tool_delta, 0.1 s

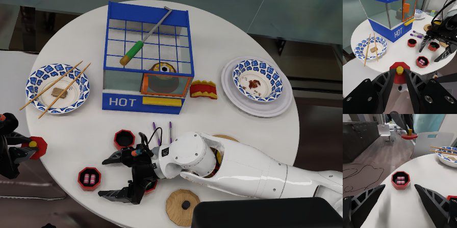R -15 814 307, -84 55 2, 2 0 100, 69. L -183 731 341, 50 72 48, 69 1 -72, 16. Camera 856, 16 83 53, 98 -19 0

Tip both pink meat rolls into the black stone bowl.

R502501517500500500501 L500500500500500500484
